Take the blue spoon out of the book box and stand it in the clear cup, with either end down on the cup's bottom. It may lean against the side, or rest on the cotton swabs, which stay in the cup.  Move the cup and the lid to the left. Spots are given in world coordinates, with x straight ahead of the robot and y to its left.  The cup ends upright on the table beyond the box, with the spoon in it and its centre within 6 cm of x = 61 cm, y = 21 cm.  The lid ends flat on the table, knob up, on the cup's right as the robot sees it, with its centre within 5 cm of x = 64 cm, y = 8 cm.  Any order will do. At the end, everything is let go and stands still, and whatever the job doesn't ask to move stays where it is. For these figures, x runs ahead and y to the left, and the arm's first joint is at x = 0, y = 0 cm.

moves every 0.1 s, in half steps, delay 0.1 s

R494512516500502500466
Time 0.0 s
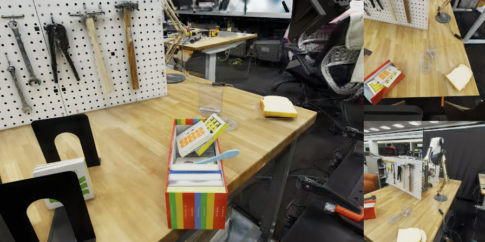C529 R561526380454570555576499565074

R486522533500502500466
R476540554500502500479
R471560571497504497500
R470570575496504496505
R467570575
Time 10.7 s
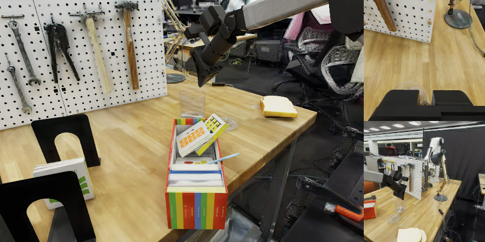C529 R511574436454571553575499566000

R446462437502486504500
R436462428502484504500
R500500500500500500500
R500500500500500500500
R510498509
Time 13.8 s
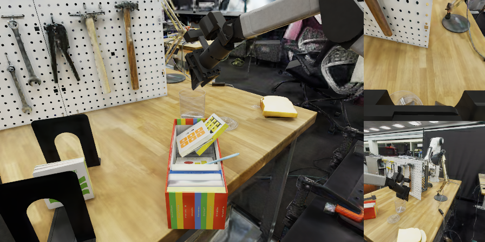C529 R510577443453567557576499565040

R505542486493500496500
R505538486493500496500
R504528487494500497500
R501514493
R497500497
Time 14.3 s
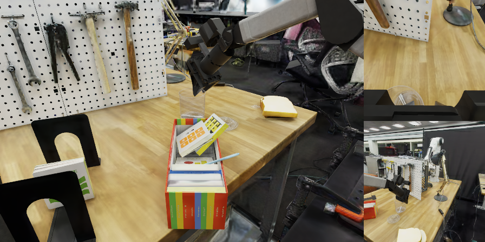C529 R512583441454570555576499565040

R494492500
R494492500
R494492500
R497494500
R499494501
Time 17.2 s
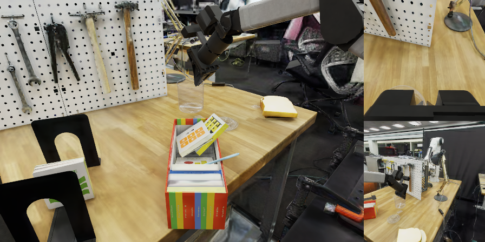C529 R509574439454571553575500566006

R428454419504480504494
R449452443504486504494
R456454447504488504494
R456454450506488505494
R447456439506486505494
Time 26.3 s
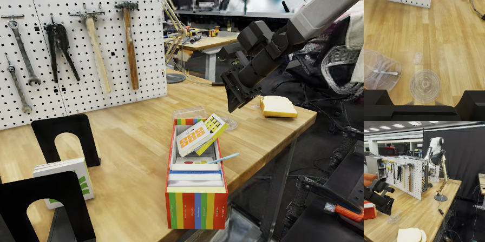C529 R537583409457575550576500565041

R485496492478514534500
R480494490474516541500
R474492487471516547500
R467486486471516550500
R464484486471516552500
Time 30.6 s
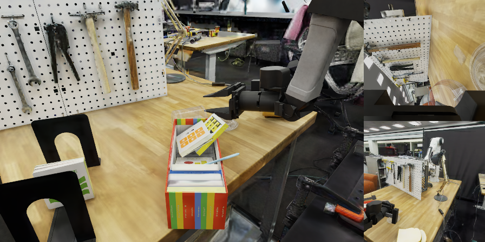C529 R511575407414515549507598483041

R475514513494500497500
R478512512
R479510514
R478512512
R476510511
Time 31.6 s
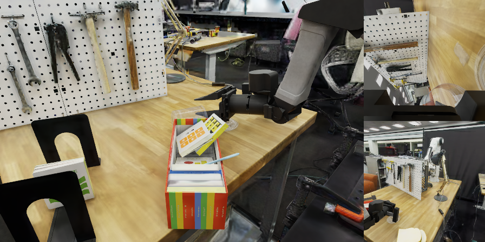C529 R505577408414516549508598482041

R495504509
R493504507
R495504506
R496504504
R499504501
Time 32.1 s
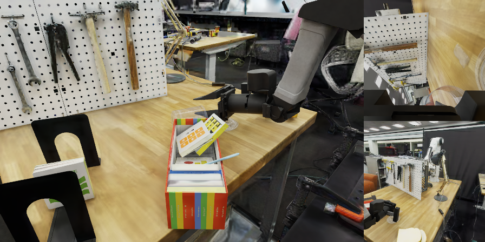C529 R504577409415517549508598481041

hold
hold
hold
hold
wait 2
R500498500500500500460
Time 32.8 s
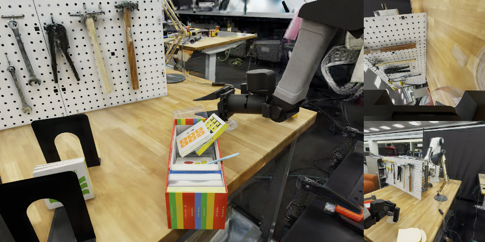C529 R504578409415518549509598480041

R500498500500500500460
R500498500500500500474
R500498500501500501495
hold
hold
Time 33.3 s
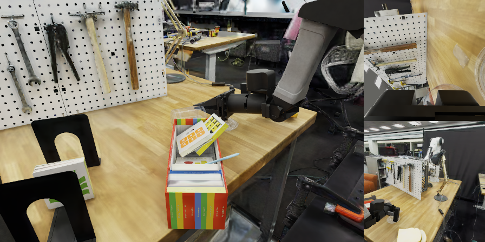C529 R504578409415518549509598480005

R496480502504498501496
R493458505507498504496
R486426509510498509496
R478394515515498513496
R468364517522496515496
R460334520529496516496
R466346520529496516496
R462366515534494507496
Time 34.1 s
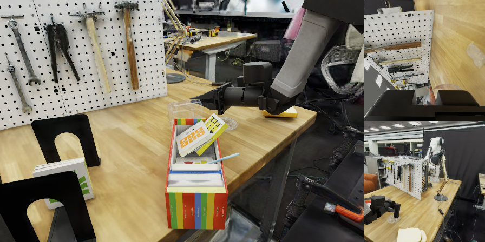C529 R500570410414515549507598483005

R462396509538494494496
R455418502542492481496
R448418501547492475496
R445412501551492473496
R445408504555492472496
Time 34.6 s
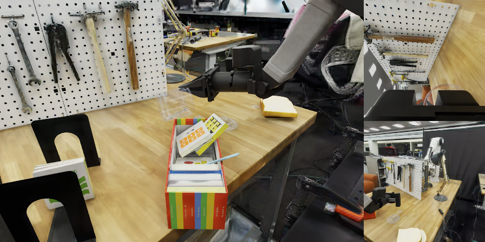C529 R492563411412515546518598501005

R449410505554492470496
R454414507554492470496
R456420504552492469496
R459424501551490468496
R462430495549488466496
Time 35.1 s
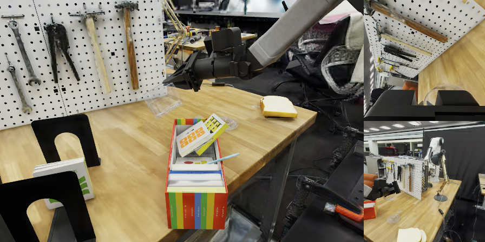C529 R481559410413522544537589529005

R466438490549486466496
R472452486545484465496
R476468481544482464496
R483482477539480463496
R486496474535478461496
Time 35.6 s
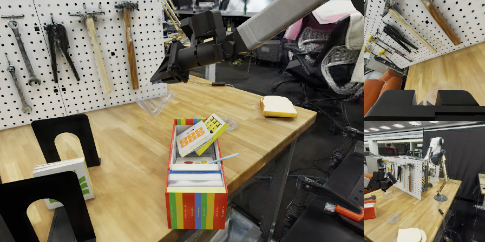C529 R473557406414532540550569553005

R490512469532478459496
R493526466529476459496
R494542465528476458496
R495558463528476455496
R498562463526476453496
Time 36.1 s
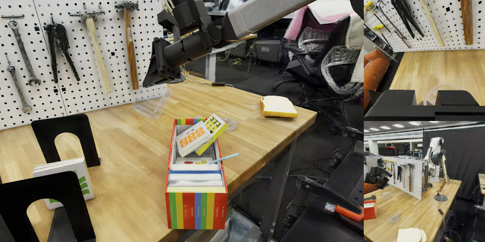C529 R469559399417545534553546571005

R498556463528476455496
R497546468528476458496
R499536475526478462496
R502524483523484469496
R505520488519486474496
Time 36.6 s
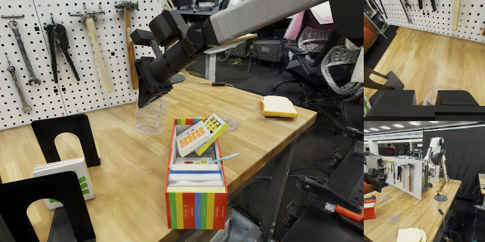C529 R467571390426561529550522584005

R505518494517490478496
R503514497515490481496
R501512496515492484496
R500508494513492485496
R500506494513490485496
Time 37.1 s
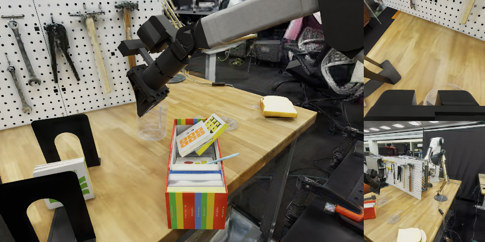C529 R468575387433568529546509588005

R497504494512490487496
R497500497512492489496
R501498501510496492496
R502496504507498495496
R500492508
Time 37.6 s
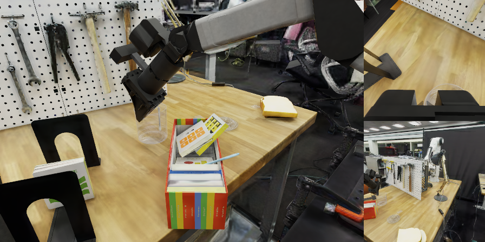C529 R468577384436572529543502590005

R498490511
R496488510
R496490510
R499494507
R500498506
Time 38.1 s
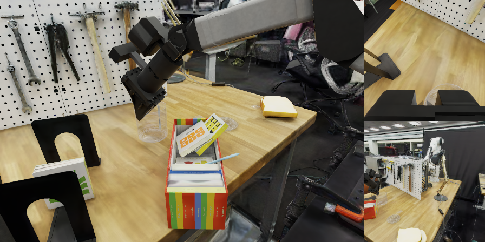C529 R468577385437572530542500591005

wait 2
R500506503
R499512501
R499512501
R499516501
R499518501
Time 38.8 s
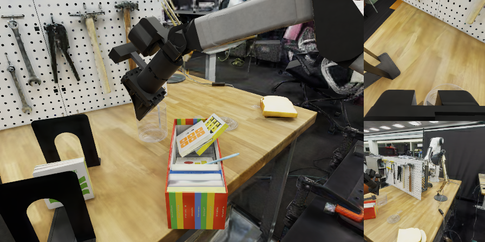C529 R468577385437572530542500591005

R499520501
R499524501
R499528501
R500532500
R503536500
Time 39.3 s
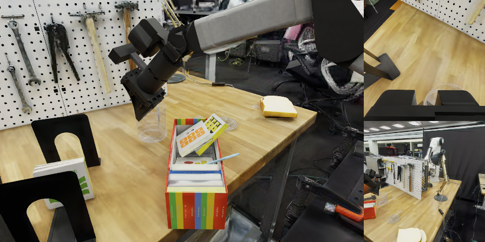C529 R467577385436571530542500591005

R503536500
R503536500
R503534500
R503532500
R503530500
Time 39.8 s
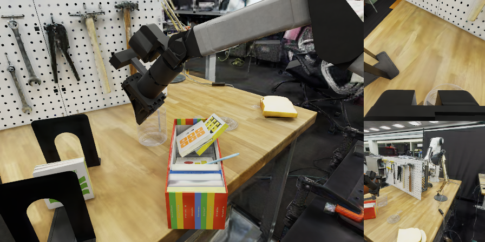C529 R467580385437571530542500591005

R501526499
R501524499
R503522500
R503522500
R503522500
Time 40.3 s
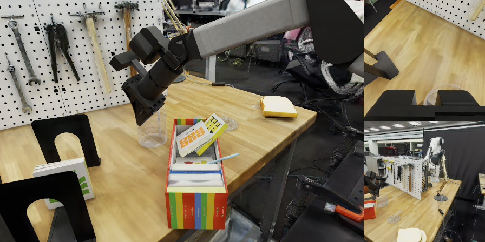C529 R467581385436571530542500591005

R503522500
R504518498
R504516498
R507514495
R500500500500500500496
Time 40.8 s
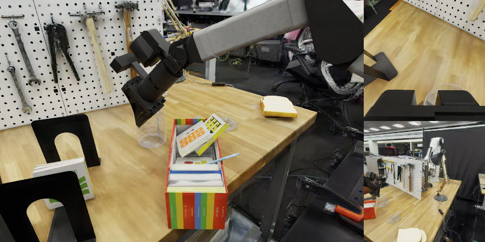C529 R466582386435570531542499591005

R500500500
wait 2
R500500500500500500536
R500500500500500500536
R500498500500500500530
R500496500500500500508
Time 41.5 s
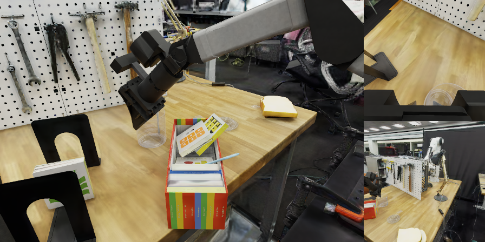C529 R466583386435570531542499591037

R497480500500500503500
R497466500502500504500
R494432503505500510500
R492398503506500514500
R489364506508500518500
R485326508511500524500
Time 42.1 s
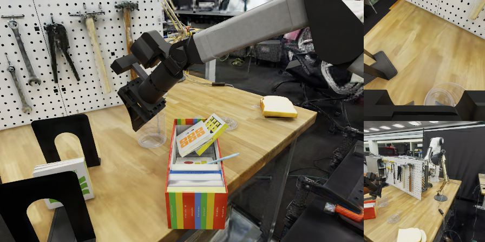C529 R467583386436570531542499591040

R486330506511500524500
R485348505510500522500
R493348510510500522500
R502346513509502519500
R502358510508502518500
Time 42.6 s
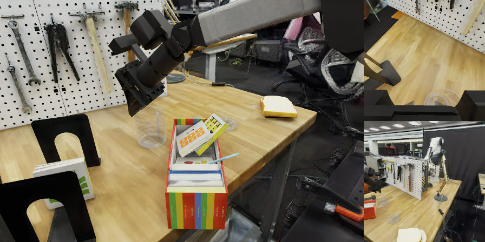C529 R465571387432565533542499591040

R528362520506504517500
R551370533506508514500
R577388543503512511500
R582402553502512510500
R579416550502512510500
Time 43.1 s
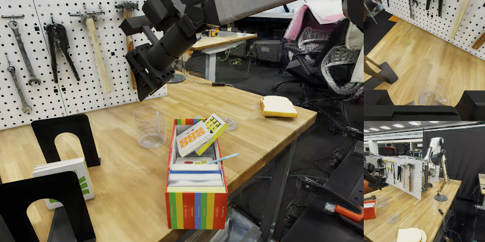C529 R474562391433565536547499589040

R545422530503506511500
R544422523503504511500
R549418526505504513500
R564418528503506511500
R542412522506502514500
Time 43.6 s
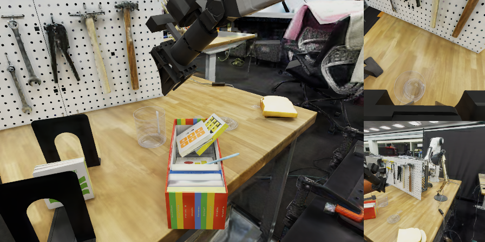C529 R489563398439569539554499584040

R547414535506504514500
R552420531505504513500
R567428531505506510500
R546428523505504510500
R548436522505504510500
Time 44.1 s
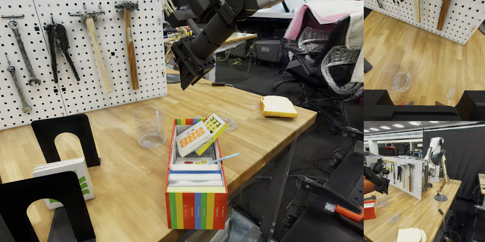C529 R502562405444571542560499580040

R552446517505504510500
R567458518503506508500
R543450512505502510500
R539456519506506511500
R538464515508506512500
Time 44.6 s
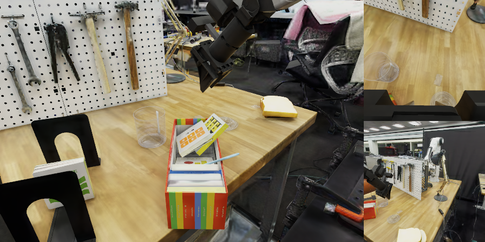C529 R516566409450575543565500576040

R549478512508508510500
R530468508508504510500
R526472513509506511500
R525478514511508512500
R532494510509510511500
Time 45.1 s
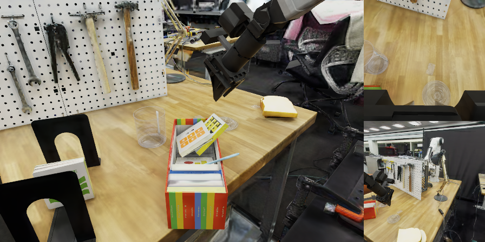C529 R526574408454578543569500573040

R522482512509508511500
R515476516511508512500
R508470521513508512500
R509476519513508512500
R512478516512510511500
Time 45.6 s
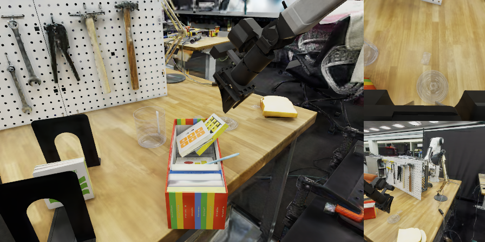C529 R533583406457579543571500571040

R509474519512510511500
R502464521512508511500
R498462523511508512500
R497464521509508511500
R499468518508508510500
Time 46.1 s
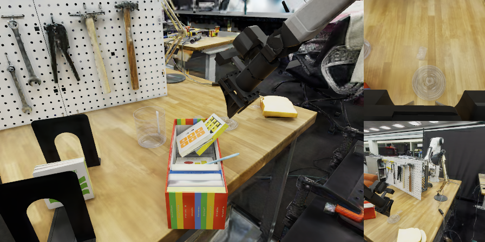C529 R536587406458579545573499569040

R501472514508508510500
R504478514507508507500
R503478511507506507500
R499472516507506507500
R497470516506506508500
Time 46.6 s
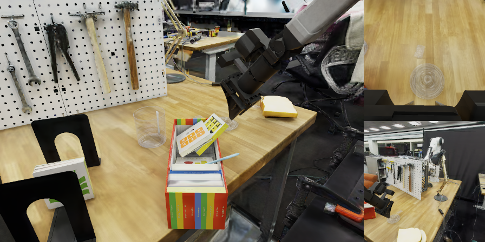C529 R538588406459579546574499568040

R495468517506506508500
R494468516506504508500
R492468515506504508500
R492468515506504508500
R494468513506504508500
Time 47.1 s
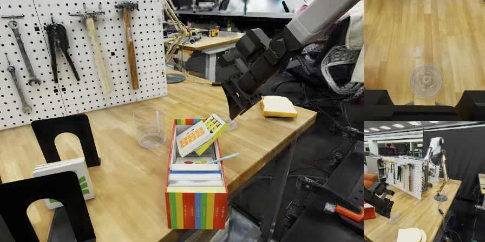C529 R538588407459579546574499567040

R492470512507502507500
R493470510506502505500
R493474507506500505500
R496484504
R499494501
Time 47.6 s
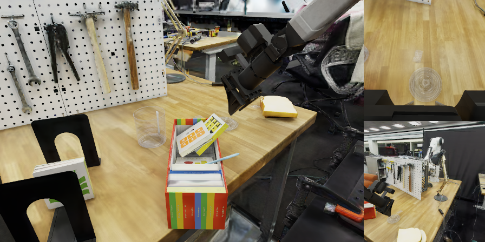C529 R537585408457576549575500566040

R503504497
R504506496
R504506496
R504506496
R504506496
R503504497
hold
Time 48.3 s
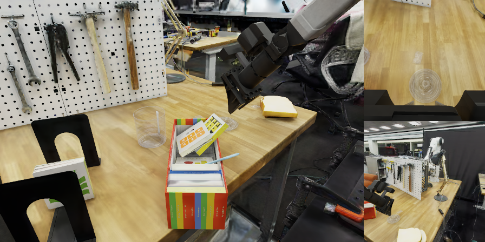C529 R537584409457575549575500566040

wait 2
R492510509
R485518519
R475528531
R468538541
R471542535
R480546525
R483544519
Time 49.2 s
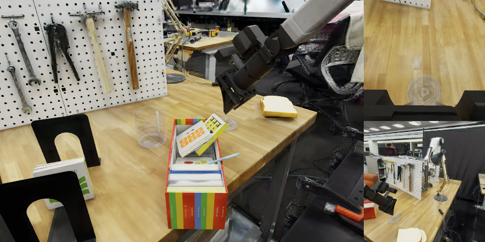C529 R534587413457575550576500566040

R480540522
R480538522
R483530519
R484528518
R484530518
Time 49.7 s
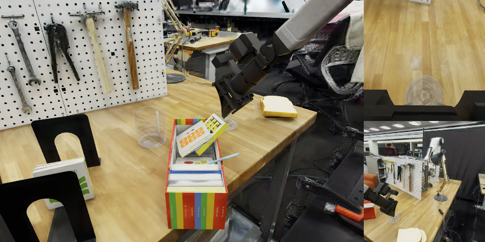C529 R533591414457576549576500565040

R484534518
R484538515
R485534513
R486528512
R485522513
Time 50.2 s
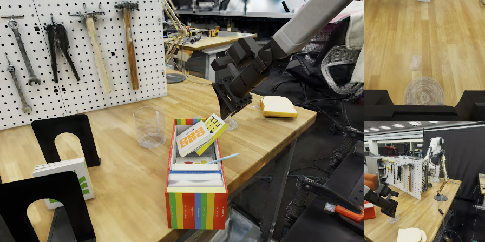C529 R533593415458576549576500565040

R485520513
R486520512
R488522511
R492520506
R496514502
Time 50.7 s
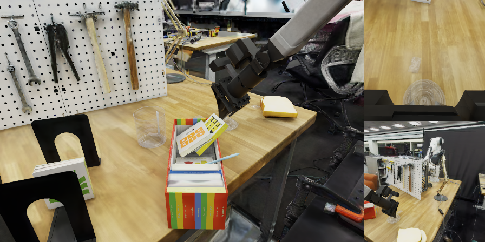C529 R531595416457575550576500565040

R496504502
hold
hold
hold
hold
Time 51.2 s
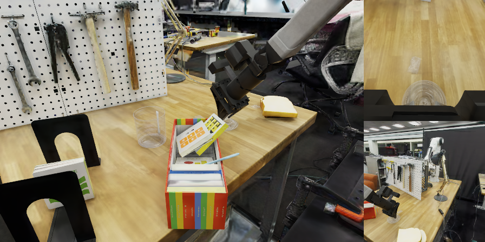C529 R531596417457576550576500565040

R501500499499500499460
R501500499499500499460
R501500499500500497475
R503504497499500499479
R504504496499500499479
